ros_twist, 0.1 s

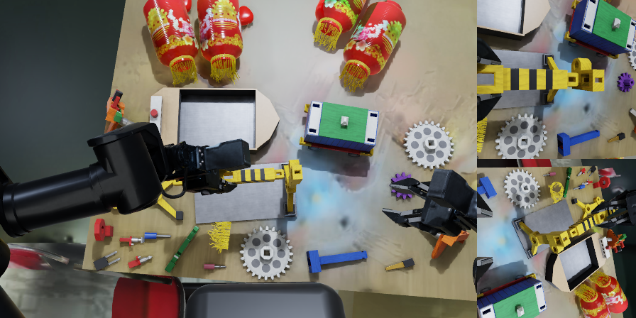R 290 -272 281, 26 62 -74, 93 -38 0, 43. L 354 43 197, 3 -50 -86, -100 -6 0, 28. Camera 155 20 1162, 24 0 -97, 0 -100 0

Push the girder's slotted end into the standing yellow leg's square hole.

right_twist: {linear: {x: 0.000, y: 0.000, z: 0.000}, angular: {x: 0.00, y: 0.00, z: 0.00}}
right_gripper: {position: 0.043}
left_twist: {linear: {x: 0.004, y: -0.020, z: -0.001}, angular: {x: 0.00, y: 0.00, z: 0.00}}
left_gripper: {position: 0.000}
